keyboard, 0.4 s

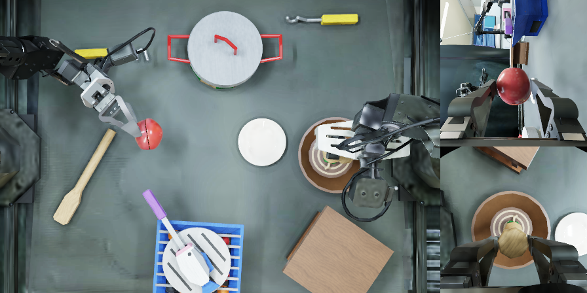R 238 744 11, -3 97 -25, -100 0 9, 38. L -148 742 47, 77 6 -64, -6 100 2, 50. Camera 844, 1 100 3, 100 -1 0

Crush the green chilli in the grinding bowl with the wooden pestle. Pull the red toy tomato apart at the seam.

R> x38 L> d5 w4 q2 l2 x39
